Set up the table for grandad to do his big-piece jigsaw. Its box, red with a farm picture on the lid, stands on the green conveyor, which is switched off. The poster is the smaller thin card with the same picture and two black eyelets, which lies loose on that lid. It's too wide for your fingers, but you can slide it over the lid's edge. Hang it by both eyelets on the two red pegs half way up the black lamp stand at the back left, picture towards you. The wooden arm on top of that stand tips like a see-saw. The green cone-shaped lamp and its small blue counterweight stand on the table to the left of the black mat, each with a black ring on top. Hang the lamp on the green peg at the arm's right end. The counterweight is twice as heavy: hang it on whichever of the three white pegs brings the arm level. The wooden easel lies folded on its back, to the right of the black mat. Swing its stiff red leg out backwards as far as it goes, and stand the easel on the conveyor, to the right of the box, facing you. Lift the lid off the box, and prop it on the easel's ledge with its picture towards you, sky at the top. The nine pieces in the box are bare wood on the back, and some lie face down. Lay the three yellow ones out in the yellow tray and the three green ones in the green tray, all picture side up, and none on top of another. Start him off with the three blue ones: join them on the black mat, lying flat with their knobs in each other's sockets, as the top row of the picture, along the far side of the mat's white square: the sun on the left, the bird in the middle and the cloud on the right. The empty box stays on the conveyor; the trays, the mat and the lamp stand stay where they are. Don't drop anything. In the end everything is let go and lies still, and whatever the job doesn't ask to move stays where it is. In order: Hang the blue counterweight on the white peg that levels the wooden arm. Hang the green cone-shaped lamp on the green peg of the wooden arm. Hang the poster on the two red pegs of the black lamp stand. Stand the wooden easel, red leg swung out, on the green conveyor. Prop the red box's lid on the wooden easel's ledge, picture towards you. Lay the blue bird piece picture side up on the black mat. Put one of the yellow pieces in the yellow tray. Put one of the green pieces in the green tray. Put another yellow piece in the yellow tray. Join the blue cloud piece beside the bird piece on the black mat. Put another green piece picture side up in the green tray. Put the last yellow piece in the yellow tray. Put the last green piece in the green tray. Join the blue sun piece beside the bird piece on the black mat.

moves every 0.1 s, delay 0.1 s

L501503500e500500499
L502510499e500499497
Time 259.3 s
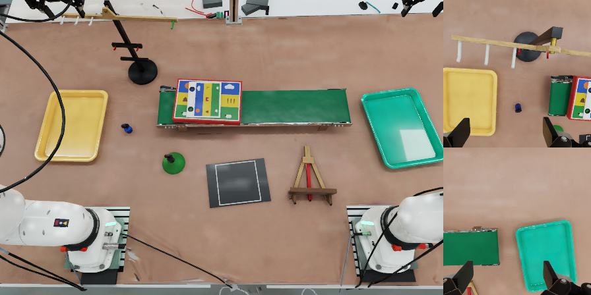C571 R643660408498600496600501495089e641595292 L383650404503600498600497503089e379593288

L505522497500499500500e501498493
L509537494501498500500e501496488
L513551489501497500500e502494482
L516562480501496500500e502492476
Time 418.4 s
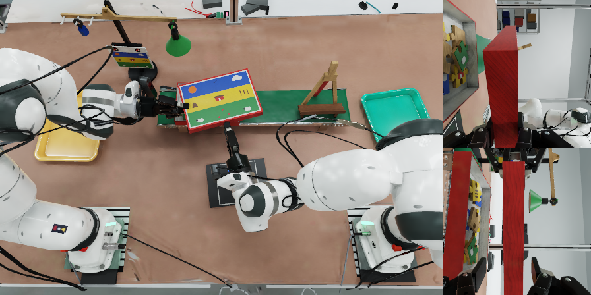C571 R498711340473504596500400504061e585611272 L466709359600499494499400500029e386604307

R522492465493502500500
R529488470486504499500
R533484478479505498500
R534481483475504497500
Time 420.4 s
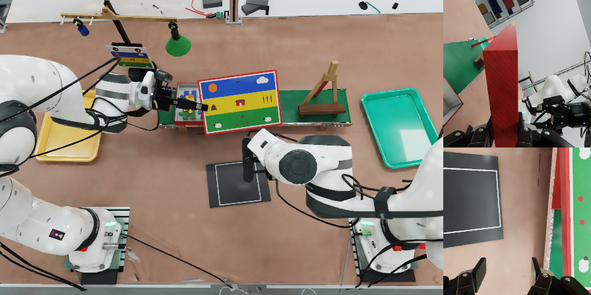C571 R531707315495596528498472596061e635589264 L485699354598514484504414449029e391597293

R529491481473504497500 L541479503526503503490
R527489480473504497500 L541478503526503503490
R518489485481502498500 L543478504526503502490
R509489490489501499500 L544478505526503502490
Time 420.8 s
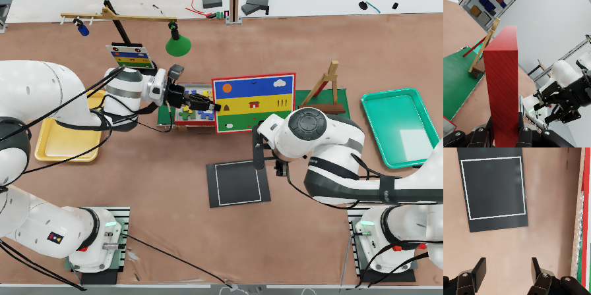C571 R539707311499600505501495600061e639589265 L495694352596521483503429430029e392595288

R502490492495500500500 L548481509524503501490
R500492491496500500500 L551485512521502501490
R499492491497500500500 L551488515518501500490
R500492493497500500500 L553494519514500500490
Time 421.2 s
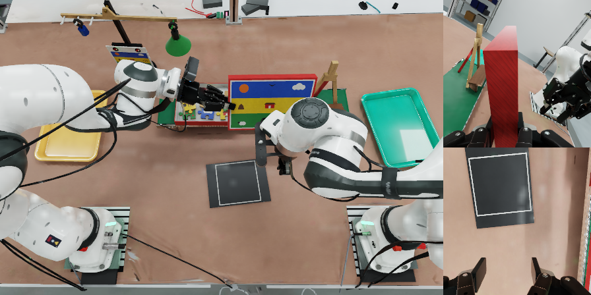C571 R540706310499600500501500600061e641589265 L508688352594529484501451413029e395594284

R500492496 L555499523511499499490
R500493498 L558505527509499499490
R501496500 L548508525505499498490
L549510527504499498490
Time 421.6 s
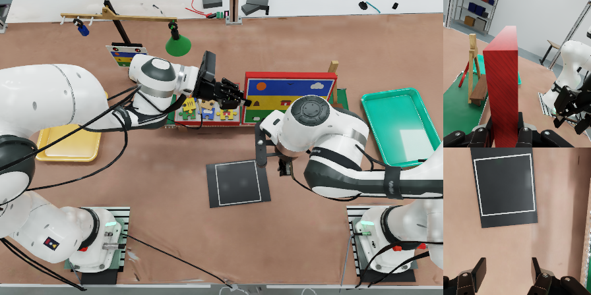C571 R540704309499600498501502600061e641589265 L521686354594533486500461408029e399596286

L551511529503498498490
R500502499 L555510531504498498490
R500502499 L548509526502498498490
R500502499 L550509526502498497490
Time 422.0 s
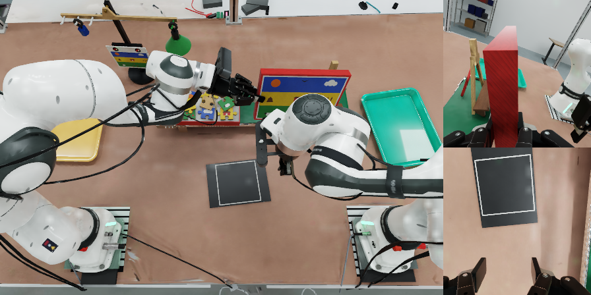C571 R540704309499600498501502600061e642589265 L532687359594533488500466406029e405600292

R500502500 L551510527503498498490
R500502500 L555511529504498498490
R500502500 L547510526503498498490
R500502500 L548512526503498498490
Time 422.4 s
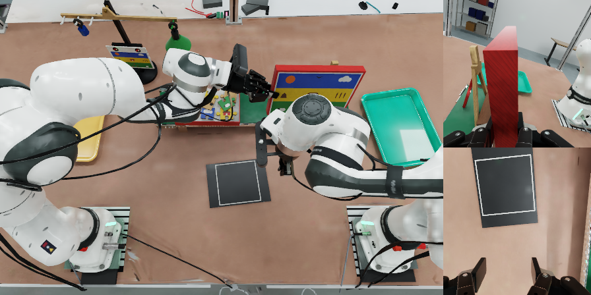C571 R540704309499600498501502600061e642589265 L542688362594533489500469405029e411605296

R500502500 L549513527503499499490
R500502500 L553514529503499499490
R500502500 L545513526
L535522529501498499490
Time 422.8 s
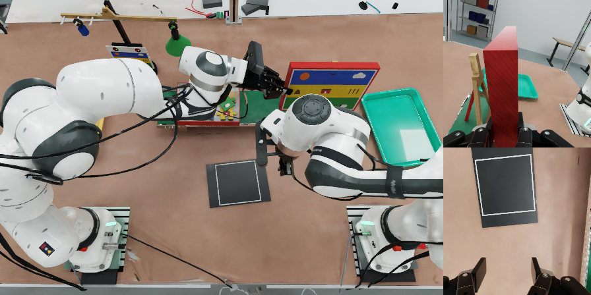C571 R540704309499600498501502600061e642589265 L555689367594533491499474403029e418613301

L524529531
L517532532
L514530531
L512524526
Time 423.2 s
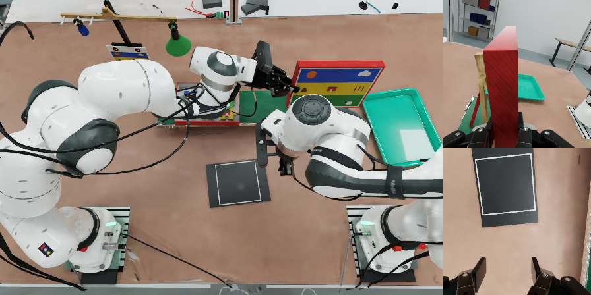C571 R541704309499600498501502600061e642589265 L559695371594532492500474403029e422619304

L510520519
L508518513
L507515510
L506515509
